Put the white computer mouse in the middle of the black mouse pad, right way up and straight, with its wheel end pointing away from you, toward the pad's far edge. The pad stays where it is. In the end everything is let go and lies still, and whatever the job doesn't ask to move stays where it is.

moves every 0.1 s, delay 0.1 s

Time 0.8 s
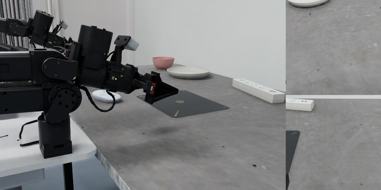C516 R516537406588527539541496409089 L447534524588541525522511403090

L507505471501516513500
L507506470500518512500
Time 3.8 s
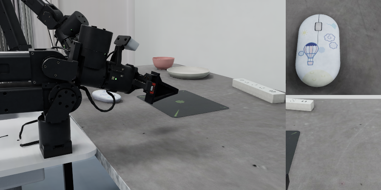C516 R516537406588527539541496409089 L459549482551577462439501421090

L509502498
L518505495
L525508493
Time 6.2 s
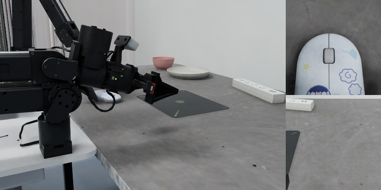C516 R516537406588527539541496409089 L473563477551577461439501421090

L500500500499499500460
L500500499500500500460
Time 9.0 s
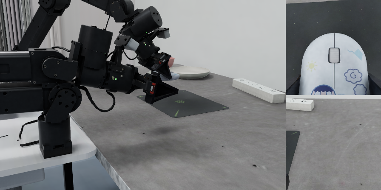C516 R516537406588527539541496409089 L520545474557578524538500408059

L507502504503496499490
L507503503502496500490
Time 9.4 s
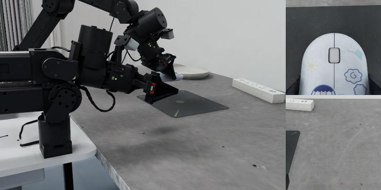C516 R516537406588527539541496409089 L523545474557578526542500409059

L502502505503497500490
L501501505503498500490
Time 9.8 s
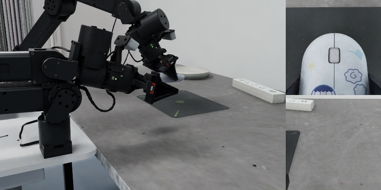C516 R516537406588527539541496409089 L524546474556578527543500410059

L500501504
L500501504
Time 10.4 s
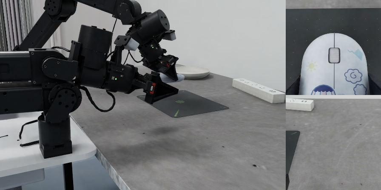C516 R516537406588527539541496409089 L524546475556577529544502410059

hold
L507505499
L514511498
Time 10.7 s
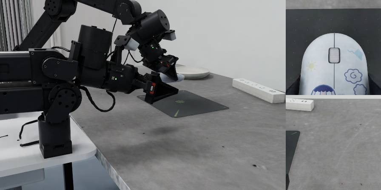C516 R516537406588527539541496409089 L524546475556577530544502410059

L516519499
L515524501500500500490
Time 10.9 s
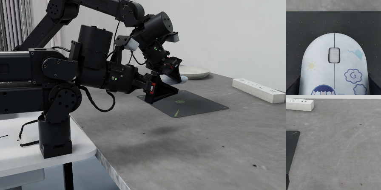C516 R516537406588527539541496409089 L527548474557577529545501411059

L513523502
L511519501
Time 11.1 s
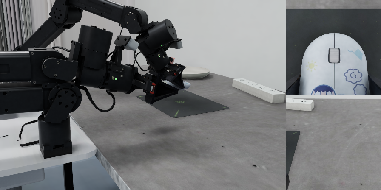C516 R516537406588527539541496409089 L529553475556577530545502411059

L509515500
L506508499
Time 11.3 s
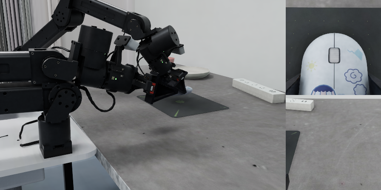C516 R516537406588527539541496409089 L531556476556577531546502411059

L504508498
L504508498
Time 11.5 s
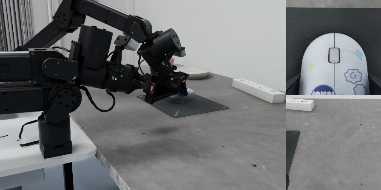C516 R516537406588527539541496409089 L532558477556577531546502411059

L503510498
L502510498
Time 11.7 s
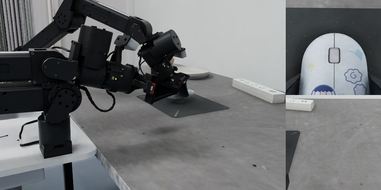C516 R516537406588527539541496409089 L532559476557576531546502411059

L503509498
L503509498
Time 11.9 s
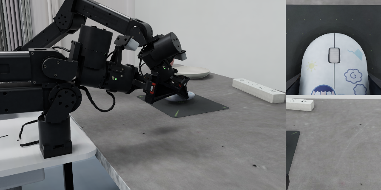C516 R516537406588527539541496409089 L533561476557576531546502411059

L503508498
L502504498
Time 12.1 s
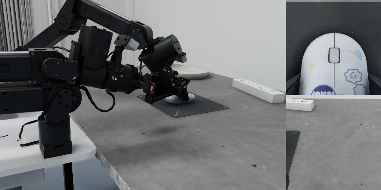C516 R516537406588527539541496409089 L533563476557577531546502411059

L501502498
L501502498
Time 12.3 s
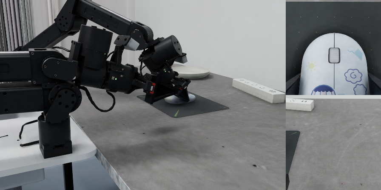C516 R516537406588527539541496409089 L533563476557576531546502411059

L501502498
L501502499
L500502498
L500502499
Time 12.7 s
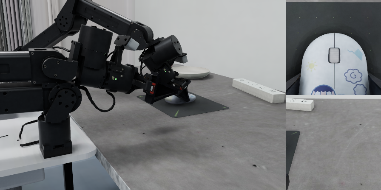C516 R516537406588527539541496409089 L533563476557576530545502411059

L500502499
L500502499
L500502499
L500502499
hold
L500501499500499500532
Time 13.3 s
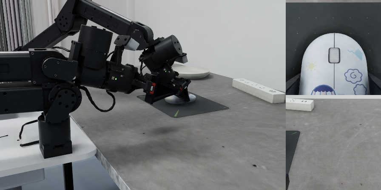C516 R516537406588527539541496409089 L534563476557576530545502411059

L500501499500499500532
L499501500500499500527
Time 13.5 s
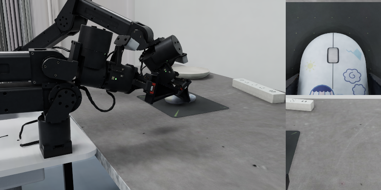C516 R516537406588527539541496409089 L534564475557577529545501411073

L499498502501499500507
L499498501
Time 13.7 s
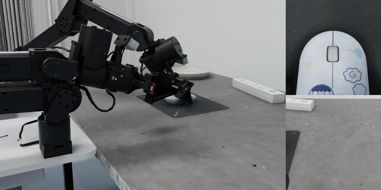C516 R516537406588527539541496409089 L534564475557577530545501411089

L499498501
L499498501
L494492498
L488486495
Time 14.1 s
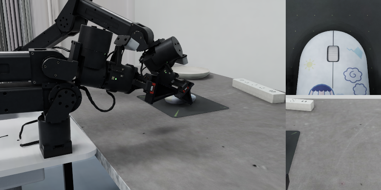C516 R516537406588527539541496409089 L533564476556577530545502411089

L480474491
L475466485
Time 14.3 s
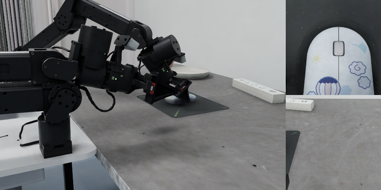C516 R516537406588527539541496409089 L531562475555577530545503411089

L471463483
L470464485
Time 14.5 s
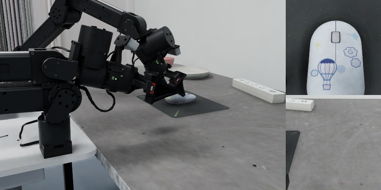C516 R516537406588527539541496409089 L527557473556577530545502411089

L470466487
L470466487
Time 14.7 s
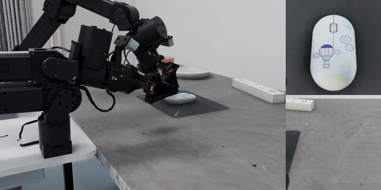C516 R516537406588527539541496409089 L520548469556577530545502411089

L481478493
L492491498
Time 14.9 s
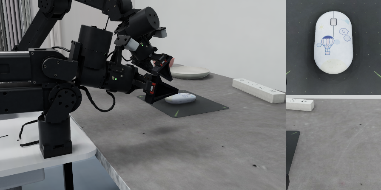C516 R516537406588527539541496409089 L516542466557577530545501411089

L498499501
L500500503
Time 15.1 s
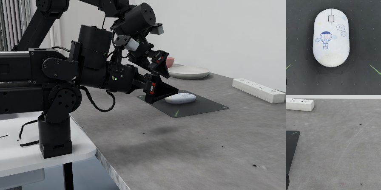C516 R516537406588527539541496409089 L514541464557577529544501410089

L500500502
hold
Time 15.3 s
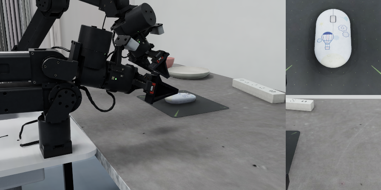C516 R516537406588527539541496409089 L514541465557577530545502411089

hold
hold
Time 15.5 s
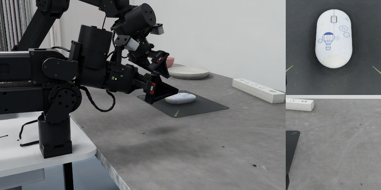C516 R516537406588527539541496409089 L514541465557577530545502411089

hold
hold
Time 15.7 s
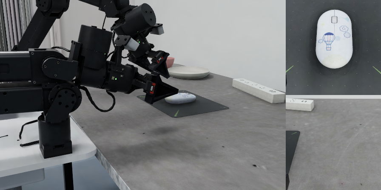C516 R516537406588527539541496409089 L514541465557577530545502411089

hold
hold
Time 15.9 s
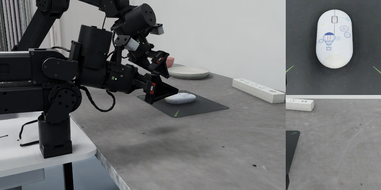C516 R516537406588527539541496409089 L514541465557577530545502411089

hold
hold
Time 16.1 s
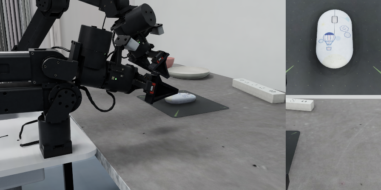C516 R516537406588527539541496409089 L514541465557577531545502411089

hold
hold
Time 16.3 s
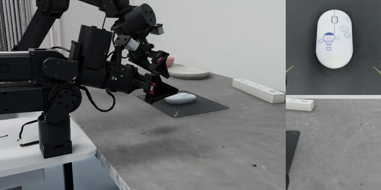C516 R516537406588527539541496409089 L514541465557577530545502411089

hold
hold
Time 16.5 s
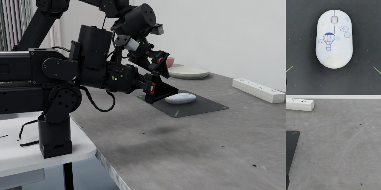C516 R516537406588527539541496409089 L514541465557577530545502411089

hold
hold
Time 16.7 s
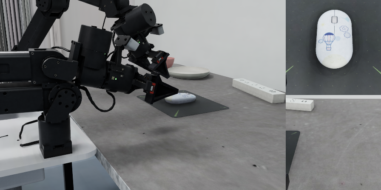C516 R516537406588527539541496409089 L514541465557577530545502411089

done
